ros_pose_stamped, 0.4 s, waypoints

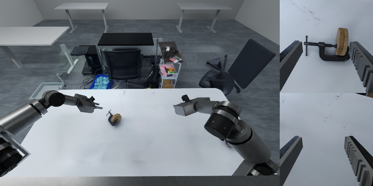R 485 -222 326, 62 25 -74, 37 -93 -1, 40. L 571 271 200, 35 -57 -74, -75 -65 14, 45. Base. Camera 81 -3 863, 68 -1 -74, -1 -100 0
right_pose: {position: {x: 0.4852, y: -0.2221, z: 0.3264}, orientation: {x: -0.917, y: -0.174, z: -0.353, w: 0.070}}
right_gripper: {position: 0.0404}
left_pose: {position: {x: 0.5713, y: 0.2710, z: 0.2000}, orientation: {x: 0.859, y: -0.366, z: 0.292, w: 0.206}}
left_gripper: {position: 0.0448}
base: {forward: 0.0000, left: 0.0000, turn_left: 0.000}

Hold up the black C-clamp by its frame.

right_pose: {position: {x: 0.4853, y: -0.2235, z: 0.2327}, orientation: {x: -0.918, y: -0.174, z: -0.351, w: 0.068}}
right_gripper: {position: 0.0401}
left_pose: {position: {x: 0.5715, y: 0.2695, z: 0.1084}, orientation: {x: 0.859, y: -0.365, z: 0.293, w: 0.208}}
left_gripper: {position: 0.0438}
base: {forward: -0.0003, left: 0.0001, turn_left: 0.000}
